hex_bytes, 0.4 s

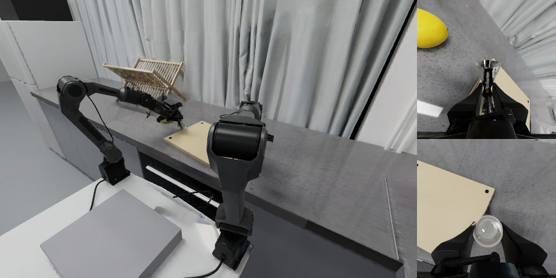R 165 403 643, 18 83 53, 94 2 -35, 45. L -150 413 900, 59 62 51, 78 -60 -16, 18. Camera 499, 0 51 86, 100 0 0

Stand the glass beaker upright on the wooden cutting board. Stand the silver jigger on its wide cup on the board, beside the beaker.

8CC6898718907FA731AAF6FA9F883B5FE8C6AFFF78
